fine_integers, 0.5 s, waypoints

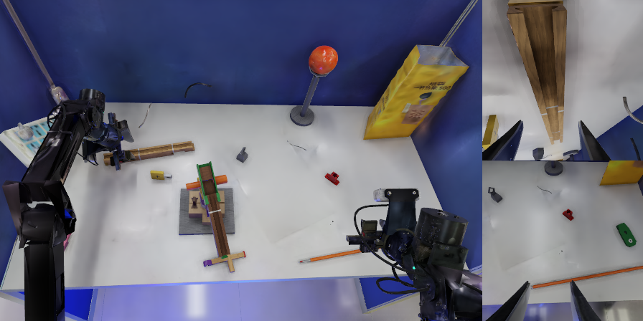R 234 -326 246, 70 0 -72, 0 -100 0, 37. L 551 230 54, 25 -36 -90, 96 19 19, 50. Camera -2 9 853, 54 -10 -84, -6 -99 8
23399,-32627,24577,29078,15,11812,3662,55147,22952,5382,17587,20531,-1583,4970

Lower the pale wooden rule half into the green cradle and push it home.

23364,-32600,24574,29046,16,11819,3726,55223,21841,5880,17454,20188,-1976,5082
